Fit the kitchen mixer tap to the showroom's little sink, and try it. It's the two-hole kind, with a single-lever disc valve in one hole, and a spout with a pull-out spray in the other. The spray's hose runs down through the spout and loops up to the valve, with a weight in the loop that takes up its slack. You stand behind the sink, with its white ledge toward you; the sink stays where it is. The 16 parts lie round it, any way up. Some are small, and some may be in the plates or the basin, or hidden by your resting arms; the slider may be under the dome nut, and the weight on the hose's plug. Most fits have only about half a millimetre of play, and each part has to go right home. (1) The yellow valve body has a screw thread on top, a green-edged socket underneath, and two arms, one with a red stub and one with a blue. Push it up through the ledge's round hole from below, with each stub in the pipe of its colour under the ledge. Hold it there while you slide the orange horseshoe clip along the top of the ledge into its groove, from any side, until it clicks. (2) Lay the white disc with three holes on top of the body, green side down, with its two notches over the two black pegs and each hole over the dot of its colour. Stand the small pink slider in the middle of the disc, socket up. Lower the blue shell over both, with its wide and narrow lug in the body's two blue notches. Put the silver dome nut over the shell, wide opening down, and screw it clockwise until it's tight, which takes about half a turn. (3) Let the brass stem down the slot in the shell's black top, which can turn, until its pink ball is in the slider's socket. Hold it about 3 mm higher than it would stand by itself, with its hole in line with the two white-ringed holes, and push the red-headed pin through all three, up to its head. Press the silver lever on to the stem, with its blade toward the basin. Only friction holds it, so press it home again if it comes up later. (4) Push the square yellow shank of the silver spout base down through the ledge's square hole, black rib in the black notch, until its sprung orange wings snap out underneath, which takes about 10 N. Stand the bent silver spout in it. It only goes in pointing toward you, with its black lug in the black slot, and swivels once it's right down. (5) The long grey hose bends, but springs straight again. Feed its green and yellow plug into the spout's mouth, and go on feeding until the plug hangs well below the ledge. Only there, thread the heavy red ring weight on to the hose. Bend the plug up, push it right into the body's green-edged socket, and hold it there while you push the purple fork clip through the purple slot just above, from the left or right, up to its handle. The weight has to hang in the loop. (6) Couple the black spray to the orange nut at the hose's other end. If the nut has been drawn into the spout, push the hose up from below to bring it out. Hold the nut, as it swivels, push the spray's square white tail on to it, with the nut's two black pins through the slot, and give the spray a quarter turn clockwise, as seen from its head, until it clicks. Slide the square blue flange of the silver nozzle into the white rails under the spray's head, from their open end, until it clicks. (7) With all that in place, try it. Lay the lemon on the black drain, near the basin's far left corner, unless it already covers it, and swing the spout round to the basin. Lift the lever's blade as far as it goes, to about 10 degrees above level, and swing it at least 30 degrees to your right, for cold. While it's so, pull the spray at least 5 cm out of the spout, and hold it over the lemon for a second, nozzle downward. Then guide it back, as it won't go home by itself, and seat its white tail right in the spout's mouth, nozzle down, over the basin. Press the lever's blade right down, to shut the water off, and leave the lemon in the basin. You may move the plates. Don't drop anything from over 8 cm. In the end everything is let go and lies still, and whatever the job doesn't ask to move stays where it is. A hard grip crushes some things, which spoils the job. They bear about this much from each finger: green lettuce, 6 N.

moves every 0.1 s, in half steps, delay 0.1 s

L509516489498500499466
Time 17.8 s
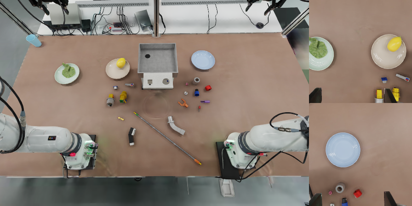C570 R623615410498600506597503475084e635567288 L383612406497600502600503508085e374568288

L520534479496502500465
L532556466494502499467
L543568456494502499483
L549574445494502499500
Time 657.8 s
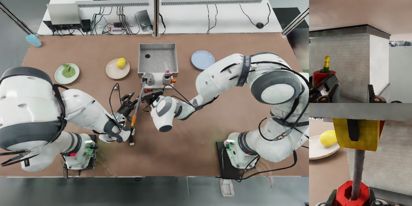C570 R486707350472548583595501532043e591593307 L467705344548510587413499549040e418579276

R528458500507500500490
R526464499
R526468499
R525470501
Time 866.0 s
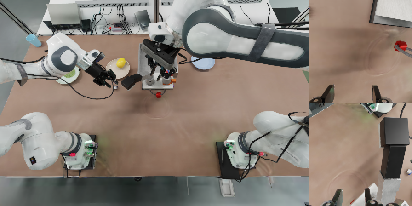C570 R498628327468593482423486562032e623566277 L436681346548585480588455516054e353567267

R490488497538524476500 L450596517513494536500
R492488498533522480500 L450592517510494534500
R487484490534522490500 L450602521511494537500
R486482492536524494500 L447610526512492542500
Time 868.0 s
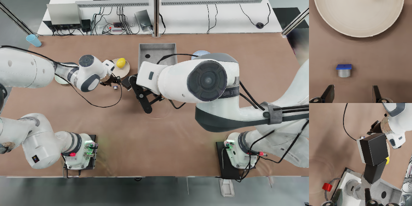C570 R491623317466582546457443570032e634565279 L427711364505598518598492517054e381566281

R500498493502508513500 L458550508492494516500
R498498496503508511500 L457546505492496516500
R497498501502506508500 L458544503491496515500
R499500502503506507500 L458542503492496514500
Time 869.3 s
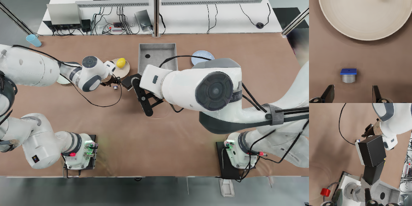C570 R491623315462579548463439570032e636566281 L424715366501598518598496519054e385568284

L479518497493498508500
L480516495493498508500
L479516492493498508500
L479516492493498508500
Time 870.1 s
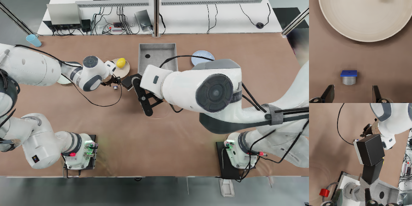C570 R491623316461578549465438570032e636566281 L424715366500598518598497519054e386568284

L479518492493498508500
L481514496494498506500
L487510499
L493504500
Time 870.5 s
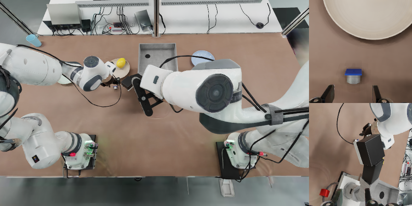C570 R491623316461578549465438570032e636566281 L422717365497599516598500520054e387568285

L497502498
hold
hold
L499512497500500500490
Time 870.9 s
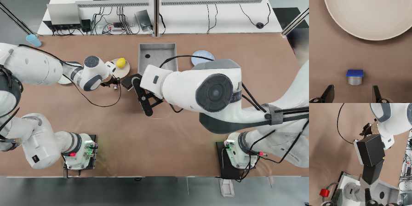C570 R491623316461578549465438571032e636566281 L422717366497599515598500520054e387569285

L498524499498502499490
L498538499498502499491
L502546501
L505548503
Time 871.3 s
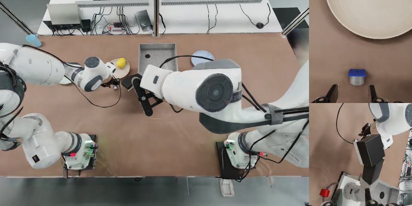C570 R491623316461578549465438571032e636566281 L421720365496599514598501521044e389570287

L507544504
L507532504
L509524505
L507520504
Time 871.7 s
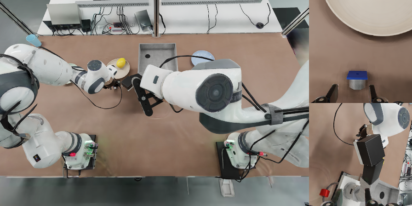C570 R491623316461578549465438571032e636566281 L421726365495599514598502521044e394572291

L507518504
L508518502
L506518501
L505518503
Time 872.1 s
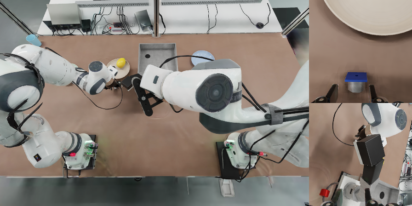C570 R491623316461578549465438571032e636566281 L421729365495599514598502521044e396574293

L505514503
L505508503
L505504503
L508500502
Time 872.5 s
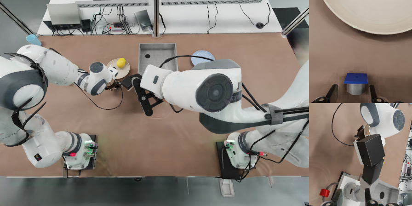C570 R491623316461578549465438571032e636566281 L421730365495599514598502521044e397575294

L506500501
L506500501
L506500501
L506500501
L506500501
L504502500
hold
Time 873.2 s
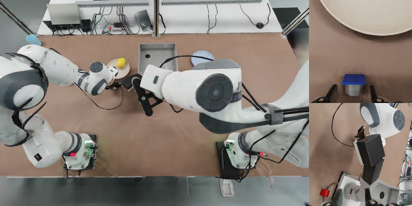C570 R491623316461578549465438571032e636566281 L421730366497599514598501520044e397575294

L499502497
L498502496
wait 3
L499500497
L500500496
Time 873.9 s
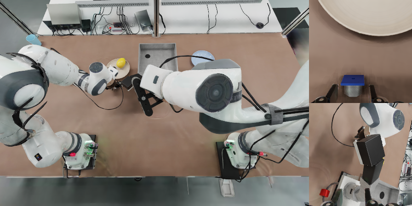C570 R491623316461578549465438571032e636566281 L422731366497599515598500519044e398575294

L499500495
L499500495
L499500495
L499500495
L499500495
L499500495
L499500495
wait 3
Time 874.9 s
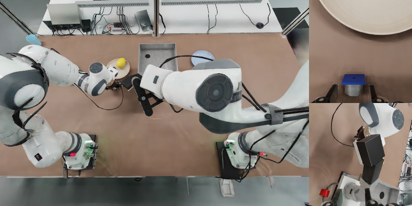C570 R491623316461578549465438571032e636566281 L421731366497599515598500519044e398575294

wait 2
L502500501
L502502501
L500504500
L500506500
L499506502
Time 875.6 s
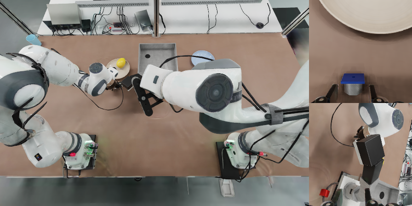C570 R491623316461578549465438571032e636566281 L422731365497599515598500519044e398575294

L496506502
L496506502
L496506502
L496506502
L498506503
L498506503
L498506503
L498504503
L497504505
L498502503
L500502504
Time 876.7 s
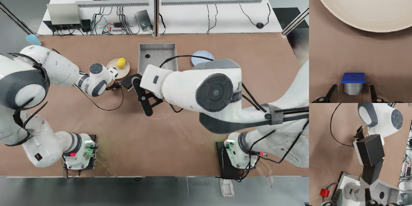C570 R491623316461578549465438571032e636566281 L421732365497599515598500519044e398575295

L500502504
L500502504
L500500504
L500500504
L500500504
L500500504
L500500504
L500500504
L501500503
L502500504
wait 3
L502500504500500500460
L502500504500500500460
L502500504500500500460
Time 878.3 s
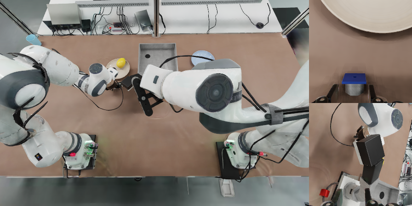C570 R491623316461578549465438571032e636566281 L421732365497599515598500519035e398575295

L501502503500500500473
L501502503500500500475
L501502503500500500475
L501502503500500500475
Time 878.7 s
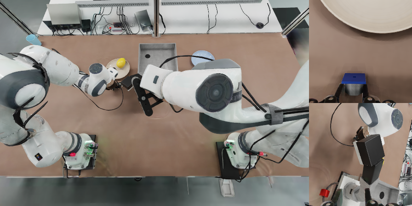C570 R491623316461578549465438571032e636566281 L421732365497599515598500519025e398575295

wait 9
L500480500
L501458498
L504412493499510497490
L510368483497520493490
L519348469497532486490
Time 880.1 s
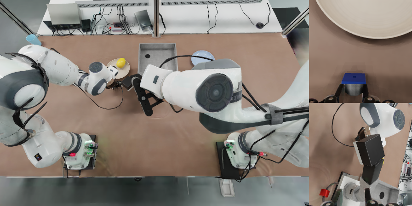C570 R491623316461578549465438571032e636566281 L422730367497599516598500519025e398575294

L522342455495542481490
L520356444497548477490
L519374434499548474490
L519388434500548472490
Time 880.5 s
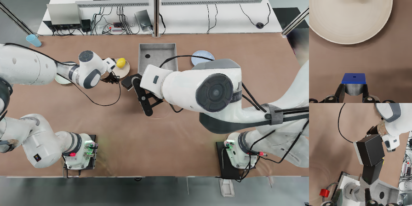C570 R491623316461578549465438571032e636566281 L426709367507599516600493497025e381567281

L523394434501548471490
L527396439504548470490
L531394444507548469490
L532394447508548467490
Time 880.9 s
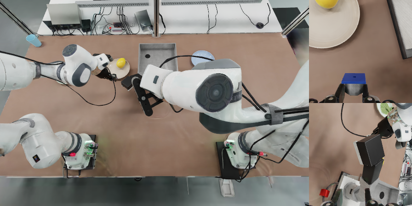C570 R491623316461578549465438571032e636566281 L429694364522596516595483472025e367565271

L533396450509548466490
L532398451509548466490
L533402452510548464490
L536406452510548464490
